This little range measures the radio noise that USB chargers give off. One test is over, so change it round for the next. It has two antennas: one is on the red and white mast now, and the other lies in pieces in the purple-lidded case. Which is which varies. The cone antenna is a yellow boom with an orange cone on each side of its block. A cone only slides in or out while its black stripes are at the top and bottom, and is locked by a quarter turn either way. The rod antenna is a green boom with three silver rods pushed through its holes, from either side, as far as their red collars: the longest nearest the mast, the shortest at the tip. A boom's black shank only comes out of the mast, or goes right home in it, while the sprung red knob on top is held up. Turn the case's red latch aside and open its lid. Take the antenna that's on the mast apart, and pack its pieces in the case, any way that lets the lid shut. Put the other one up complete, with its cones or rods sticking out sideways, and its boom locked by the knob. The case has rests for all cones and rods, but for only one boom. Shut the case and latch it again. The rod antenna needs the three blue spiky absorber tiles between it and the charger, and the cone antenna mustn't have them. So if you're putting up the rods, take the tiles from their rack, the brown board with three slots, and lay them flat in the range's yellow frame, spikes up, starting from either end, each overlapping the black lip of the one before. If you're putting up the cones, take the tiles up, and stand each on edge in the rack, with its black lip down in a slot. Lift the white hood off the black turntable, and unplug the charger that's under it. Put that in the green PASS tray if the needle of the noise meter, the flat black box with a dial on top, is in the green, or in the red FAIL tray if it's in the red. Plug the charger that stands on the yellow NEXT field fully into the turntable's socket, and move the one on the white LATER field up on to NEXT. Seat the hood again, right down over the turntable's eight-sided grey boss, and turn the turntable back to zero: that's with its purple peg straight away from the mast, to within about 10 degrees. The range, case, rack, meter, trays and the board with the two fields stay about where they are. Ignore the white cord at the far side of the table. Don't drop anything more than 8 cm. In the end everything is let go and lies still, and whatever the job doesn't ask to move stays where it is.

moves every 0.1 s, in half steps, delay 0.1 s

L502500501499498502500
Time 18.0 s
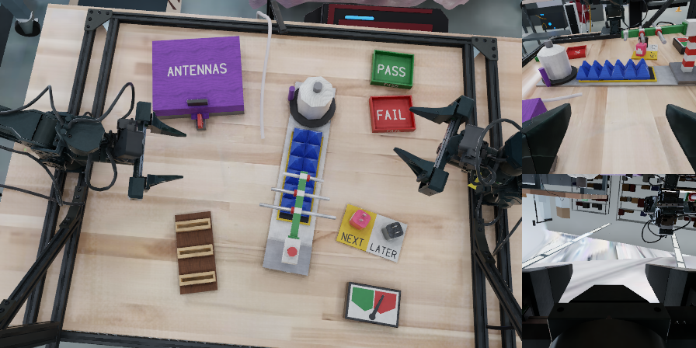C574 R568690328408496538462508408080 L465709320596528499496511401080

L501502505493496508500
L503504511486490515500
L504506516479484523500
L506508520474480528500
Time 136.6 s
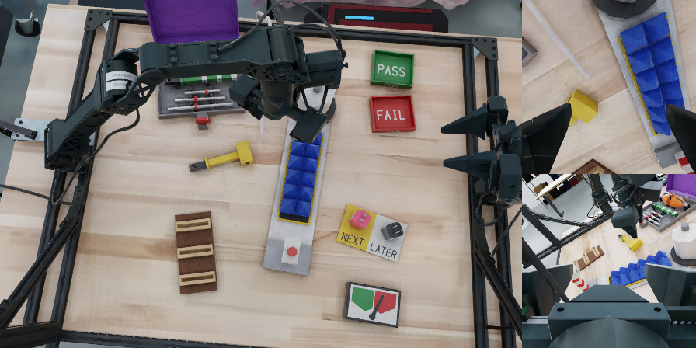C574 R576669309407535510526546585079 L510710334503599488582491444079

L511498469497488501500
L506498483499494502500
L502498492
hold
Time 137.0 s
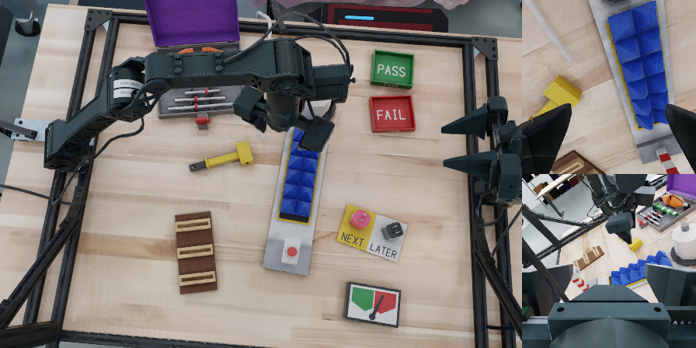C574 R576669309407535510526546585079 L512709328503599487587491452079

hold
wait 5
L503506495500496500500
L513518475497490501500
L521532454493482503500
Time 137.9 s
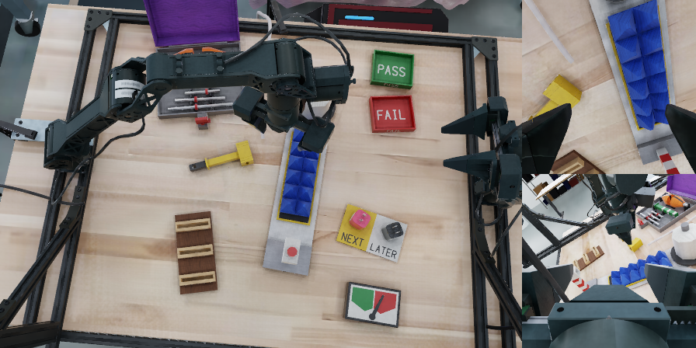C574 R576669309407535510526546585079 L513710328502599487587491452079

L524544433492476505500
L526552422491472507500
L522554420491472507500
L516550423491474507500
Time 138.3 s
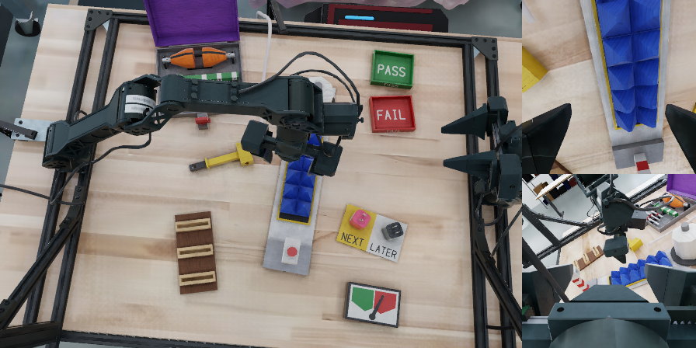C574 R576669309407535510526546585079 L517720313501598483595493468079

L510540436494478506500
L508526460496486502500
L503508483497494501500
hold
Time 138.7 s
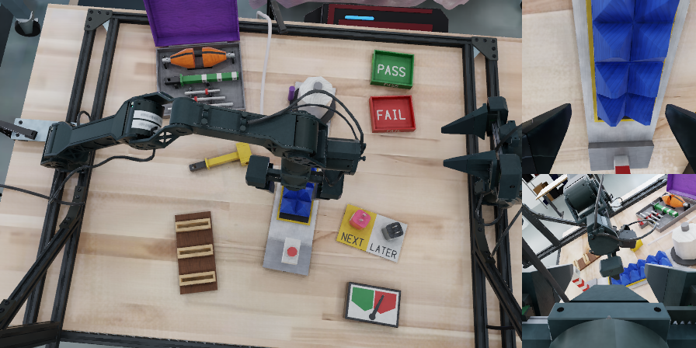C574 R576669309407535510526546585079 L519727303500598480598496481079

hold
hold
hold
L504506500
L504512500
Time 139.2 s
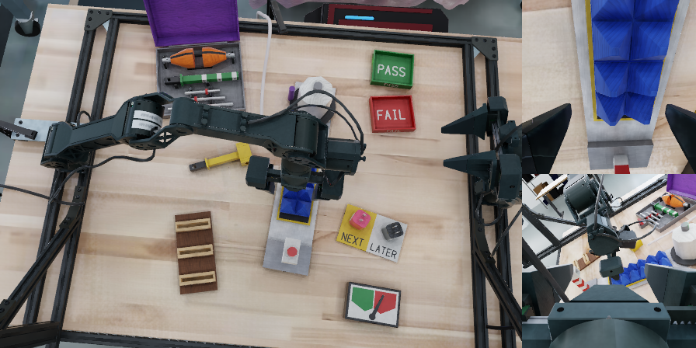C574 R576669309407535510526546585079 L519727302500598479598496481079

L505516499
L504514498
L504510498
L503508499
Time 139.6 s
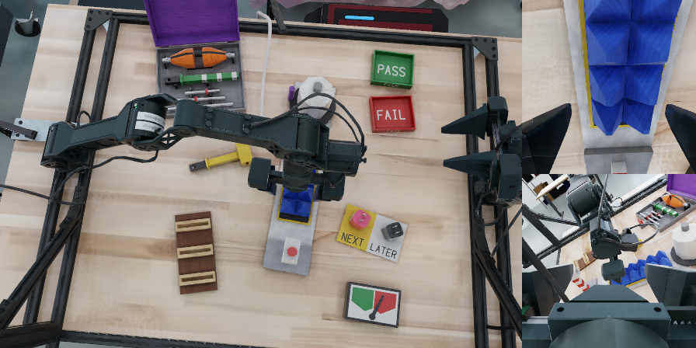C574 R576669309407535510526546585079 L520729302500598479598496481079

L503510499
L505512499
L504512498
L504508498
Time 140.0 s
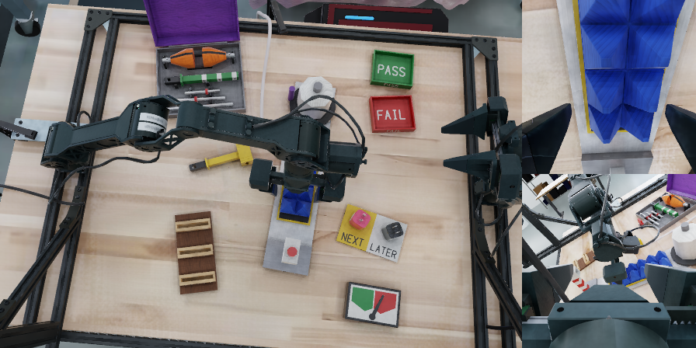C574 R576669309407535510526546585079 L520731302500598479598496481079

L503508499
L503510499
L503512499
L503512499
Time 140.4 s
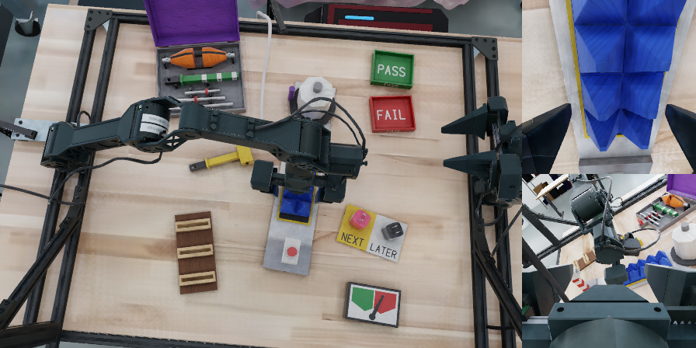C574 R576669309407535510526546585079 L521733302500598479598496481079

L504508498
L503506499
L503502499498500499491
L500502500500500500491
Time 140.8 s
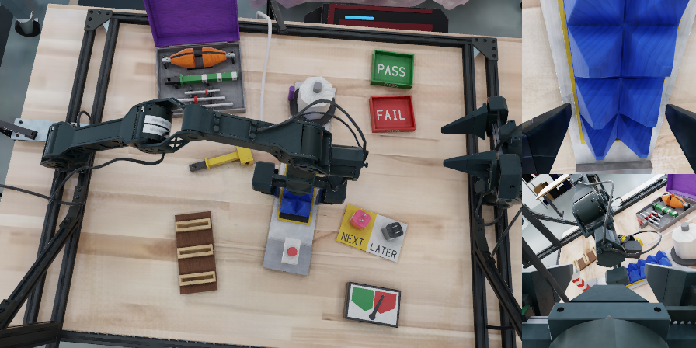C574 R576669309407535510526546585079 L522734302500598479598496481079

L498502499500500500482
L501500498500500500482
L501500498500502500482
L500500500500500500482
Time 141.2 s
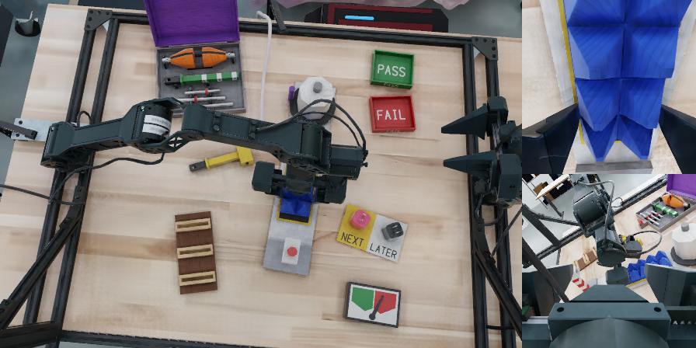C574 R576669309407535510526546585079 L522735302500598479598496482064

L498502499500500500491
L498500499500500500491
L498500499500500500491
hold
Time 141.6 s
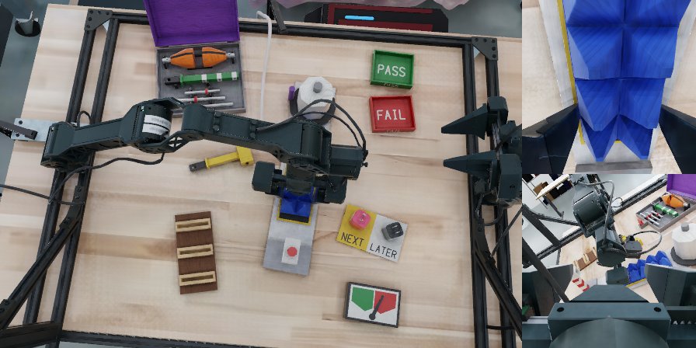C574 R576669309407535510526546585079 L522735302501598479598495481064

hold
hold
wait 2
L485458502
L468416506
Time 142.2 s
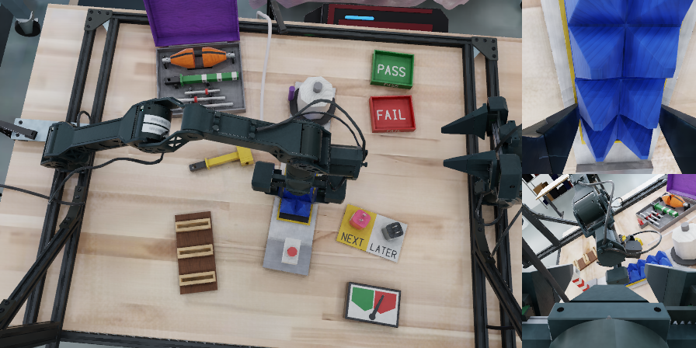C574 R576669309407535510526546585079 L521735302501598479598495482064

L476434504
L493476500
hold
hold
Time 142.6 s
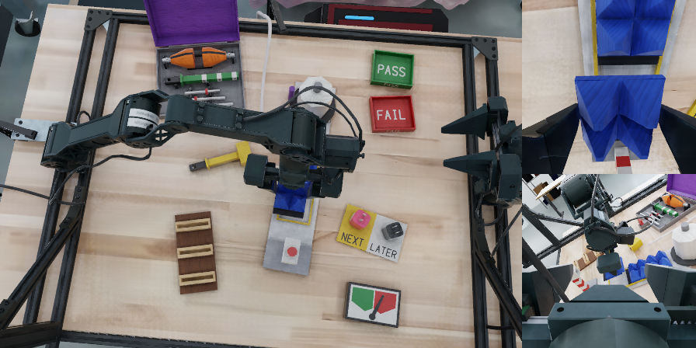C574 R576669309407535510526546585079 L518724302501598479598495482064

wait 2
L501500498500502500490
L499498495498508496490
L496496491494514494490
L492492486493522491490
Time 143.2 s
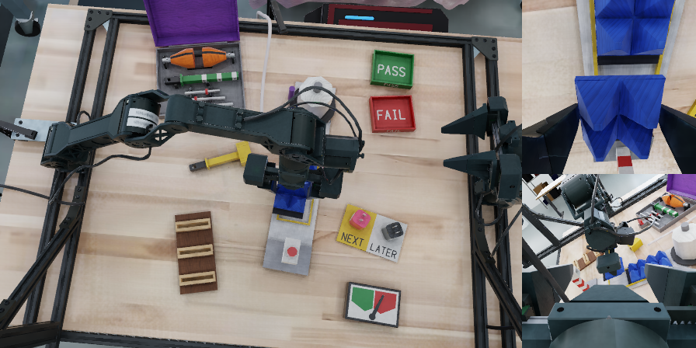C574 R576669309407535510526546585079 L518724302501598479598495480064

L492488481491528488490
L488486477489534484490
L485484475488538481490
L480482471487542476490
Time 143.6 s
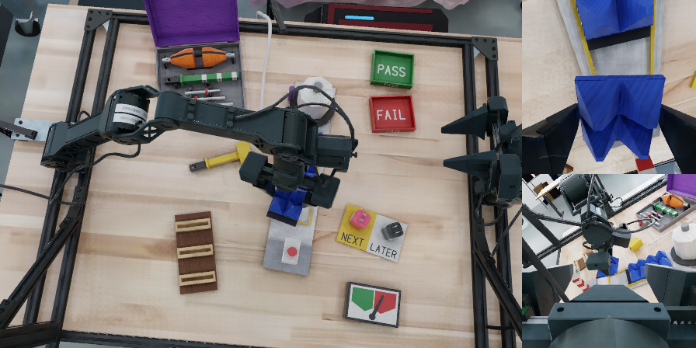C574 R576669309407535510526546585079 L516722298505595470590483461064

L476482469486546473490
L471482466485550470490
L467480466487552467490
L461480467488554462490
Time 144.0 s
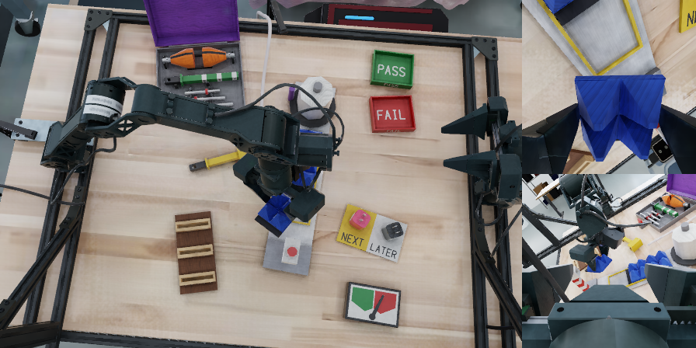C574 R576669309407535510526546585079 L511718293511590458568462437064

L459480468487554460490
L453482469487554460490
L449482472488554458490
L445484471488552453490
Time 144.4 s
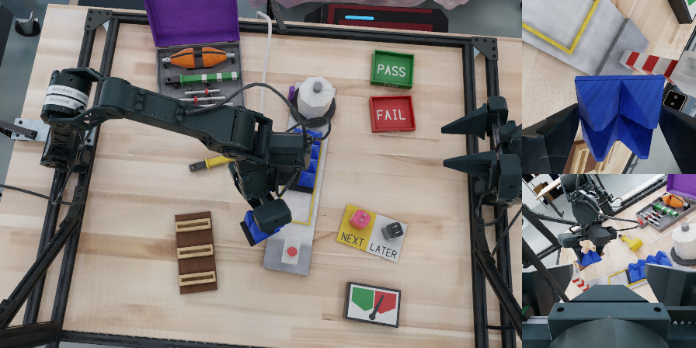C574 R576669309407535510526546585079 L502715287516581444529441424064

L444488473488550453490
L444488476488548453490
L442488479490544454490
L443492482492540455490
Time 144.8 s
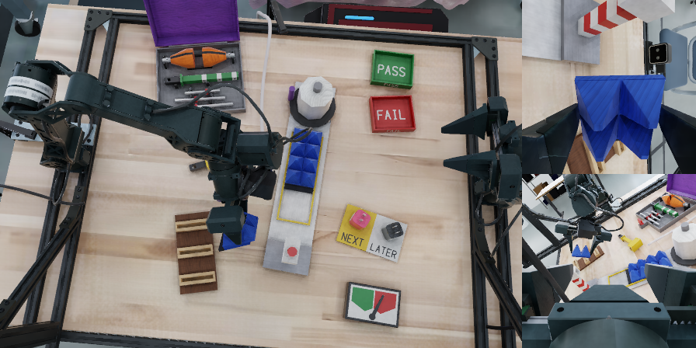C574 R576669309407535510526546585079 L492712282519569430482433428064

L447494484493536458490
L450494486493534461490
L453496488494528464490
L460496490494524468490
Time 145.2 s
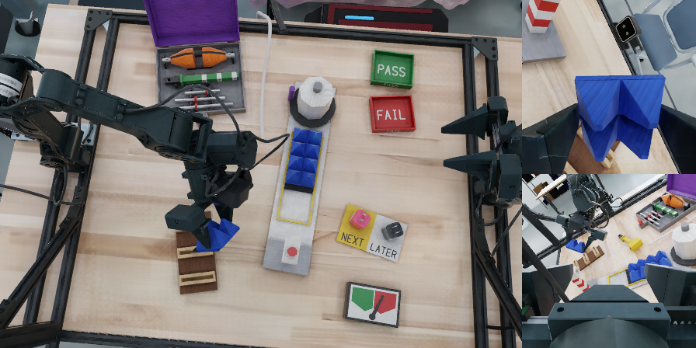C574 R576669309407535510526546585079 L481711279519559422447439441064

L467496492494518475490
L477496495496514484490
L488498497499508490490
L494498499499504495490
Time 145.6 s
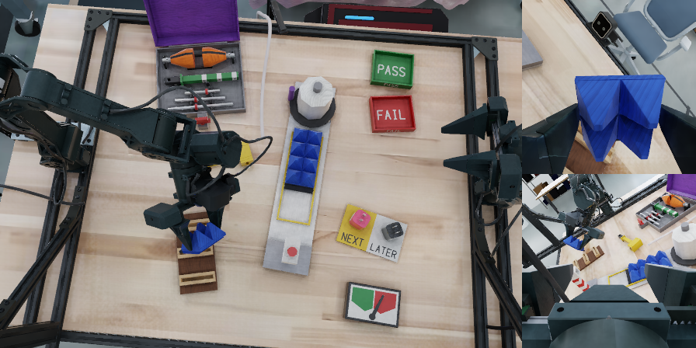C574 R576669309407535510526546585079 L476710278518554417432446450064

hold
hold
hold
hold
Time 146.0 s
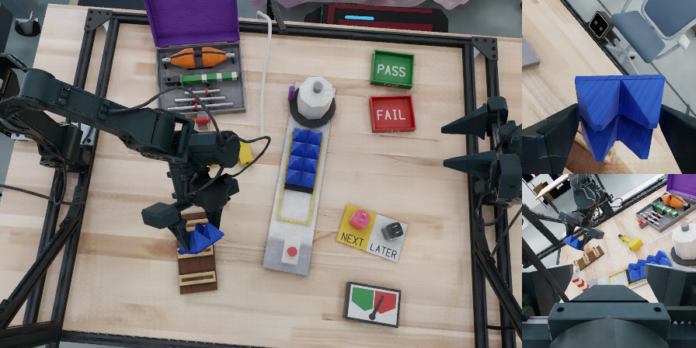C574 R576669309407535510526546585079 L475710277518553417431447451064

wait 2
L502502497499502497490
L502508489499508490490
L503516479496514479490
L501524471494522471490
L500526465494526464490
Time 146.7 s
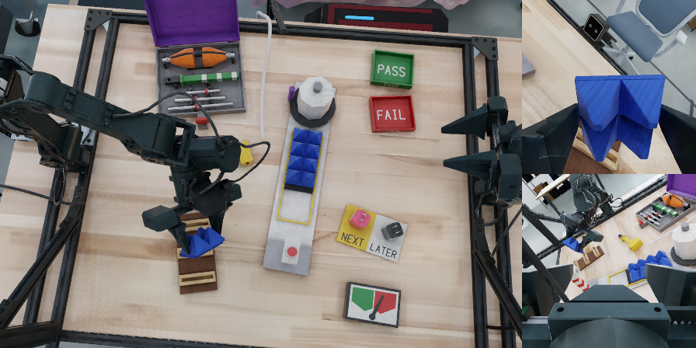C574 R576669309407535510526546585079 L476712275517550415423454457064

L496528460493528458490
L490530459491530457490
L483528462491530457490
L480524467492528460490
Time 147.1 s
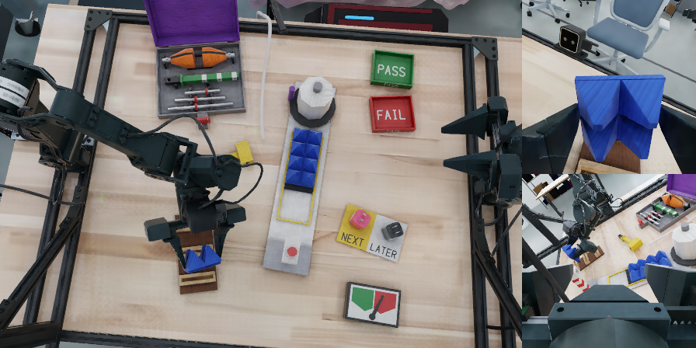C574 R576669309407535510526546585079 L475718267512540409406476477064

L480520471491522464490
L483514478493518473490
L488508488496510484490
L496504495500504493490
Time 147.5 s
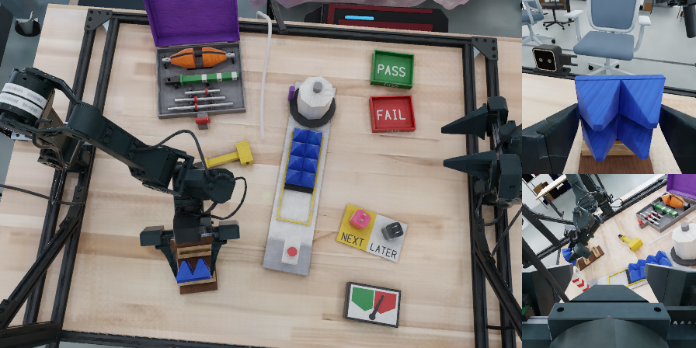C574 R576669309407535510526546585079 L471720262507533406400496491064

hold
hold
hold
hold
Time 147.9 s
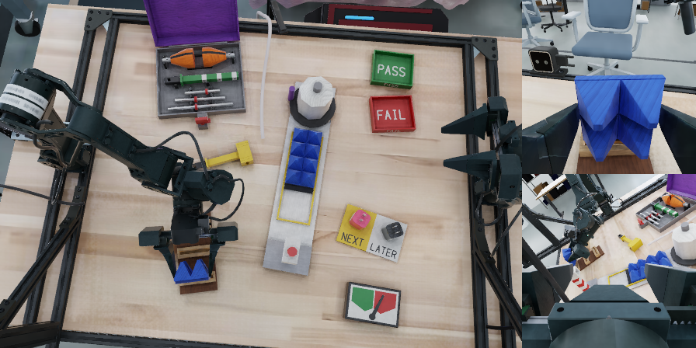C574 R576669309407535510526546585079 L471721261506532406400499493064

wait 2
L502502501
L502506501
L501508498
L501508498
L500506500
L499504502
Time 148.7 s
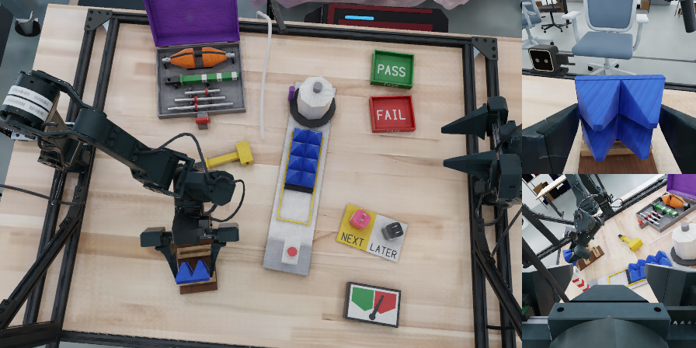C574 R576669309407535510526546585079 L471722261506532406400500493064

L499506502
L500508500
L500508500
L498508499
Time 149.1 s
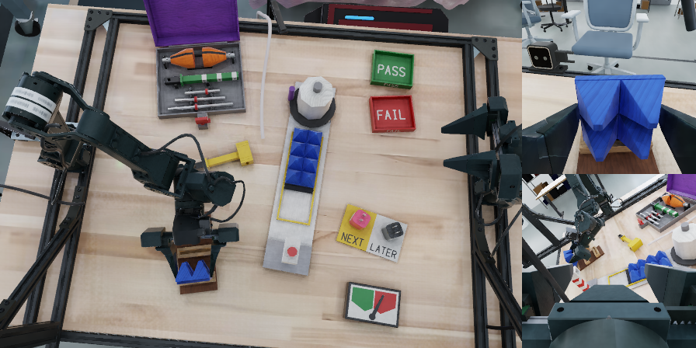C574 R576669309407535510526546585079 L471724261506532406400499493064

L499508502
L500506500
hold
hold
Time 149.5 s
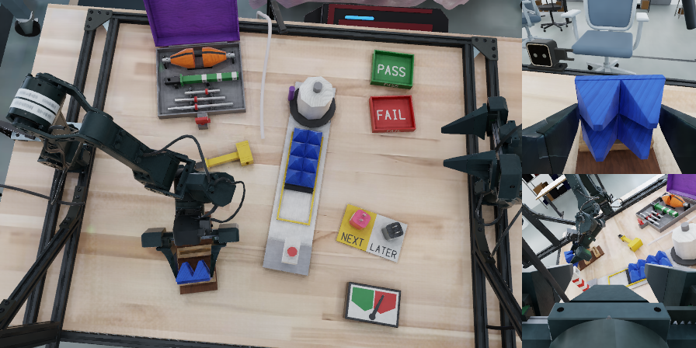C574 R576669309407535510526546585079 L471725261506532406400499493064

hold
hold
L500500500500500500518
L500500500500500500518
L500500500500500500513
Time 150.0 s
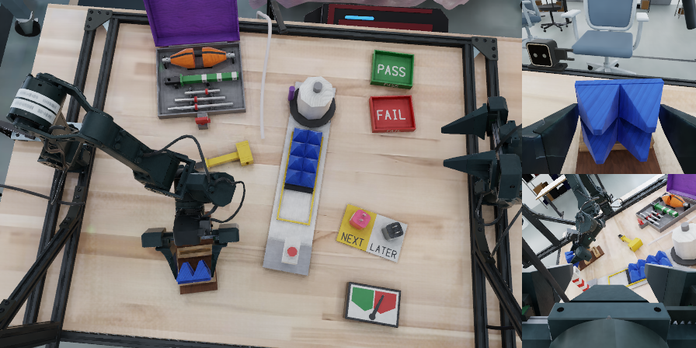C574 R576669309407535510526546585079 L471725261506532406400499493072

hold
hold
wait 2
L497472510
L495444520
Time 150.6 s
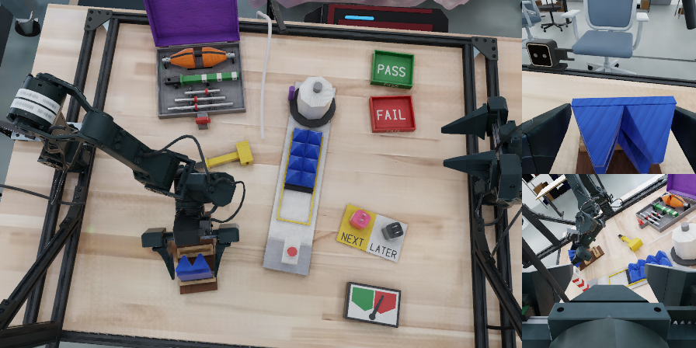C574 R576669309407535510526546585079 L471725261506532406400499493079

L495428527
L493430526
L496456514
L500486504
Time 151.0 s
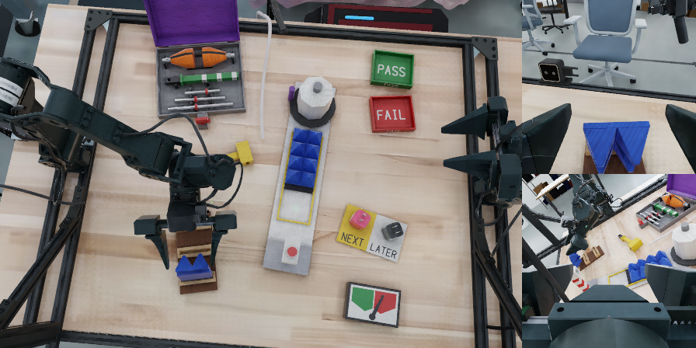C574 R576669309407535510526546585079 L470712266506532405400499493079

hold
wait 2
L499500502502498501500
L500502507508490502500
L500506516516480505500
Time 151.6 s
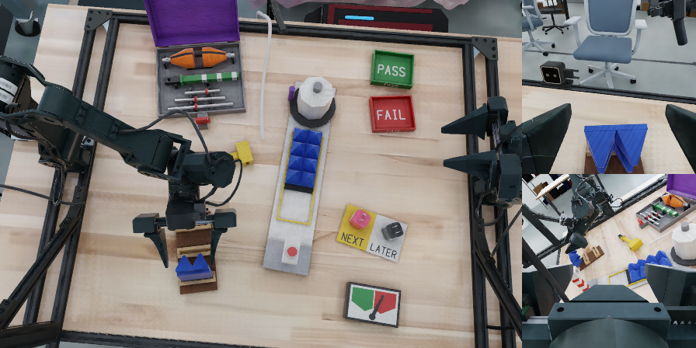C574 R576669309407535510526546585079 L470710266508533406400499492079

L502510524521470508500
L501510533523462509500
L502510543521454508500
L501510552522448506500
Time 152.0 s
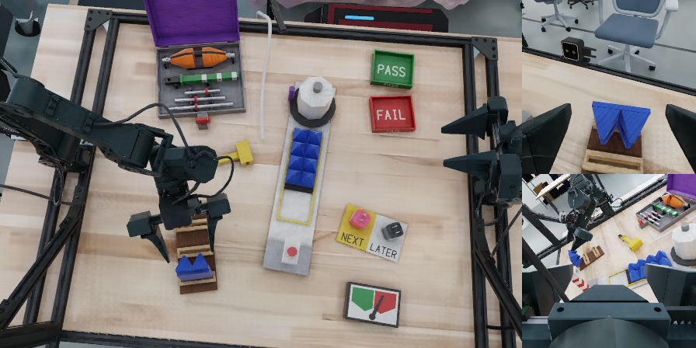C574 R576669309407535510526546585079 L470712272525547415404498470079

L502510559520446505500
L501508561514448504500
L499506560511450502500
L499504553507456500500
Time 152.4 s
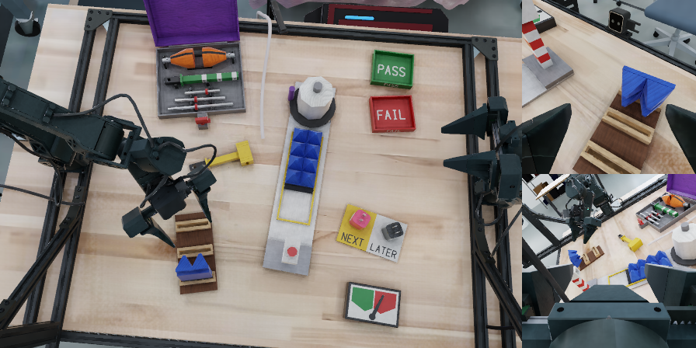C574 R576669309407535510526546585079 L470713284550558436421501439079

L500502542505466499500
L498504527503480499500
L498502511502492501500
L498502503
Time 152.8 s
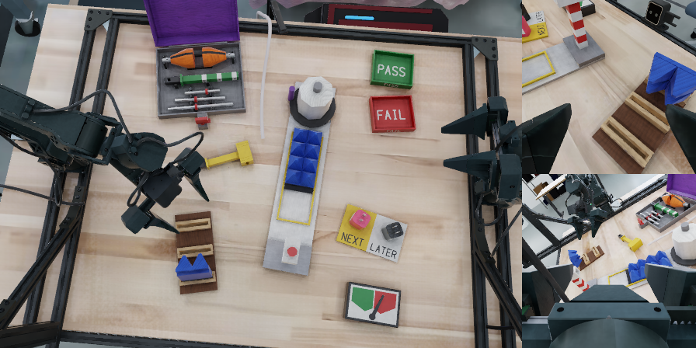C574 R576669309407535510526546585079 L470714291562560450435504424079

hold
hold
hold
L506500501500498500500
L517504506501490498500
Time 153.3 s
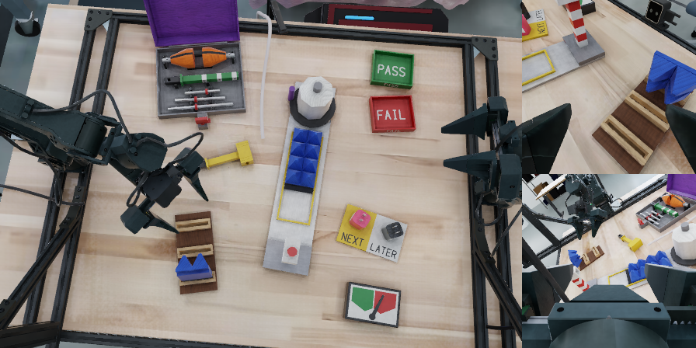C574 R576669309407535510526546585079 L470714291562560450435504424079

L532512512501480498500
L547516519502470497500
L554522526500462496500
L560522529500454493500
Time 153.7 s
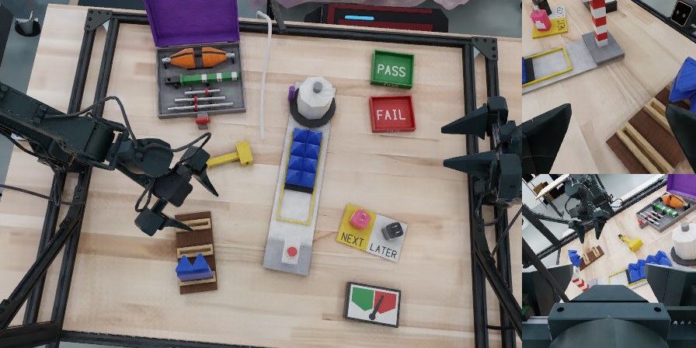C574 R576669309407535510526546585079 L477716294570560461447506415079

L559522533499450490500
L555520536496448488500
L548518536492448486500
L539518535491450483500
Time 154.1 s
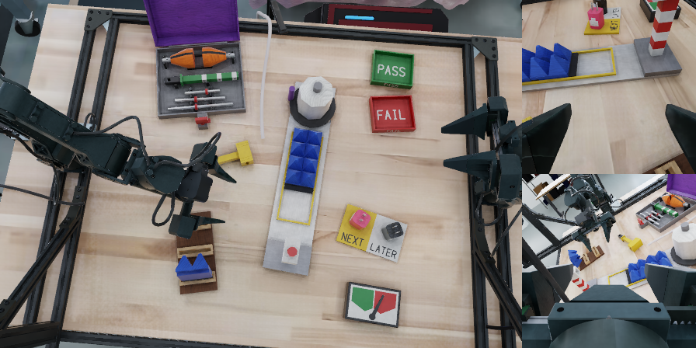C574 R576669309407535510526546585079 L488721300583554487479509403079

L530516535490454482500
L520512533490458482500
L511510528490466485500
L506508520493474489500
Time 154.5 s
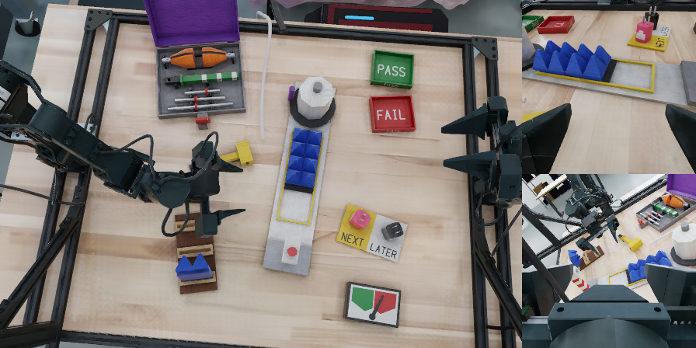C574 R576669309407535510526546585079 L494723306590542511511503401079

L502504513497484493500
L500502504499494497500
hold
hold
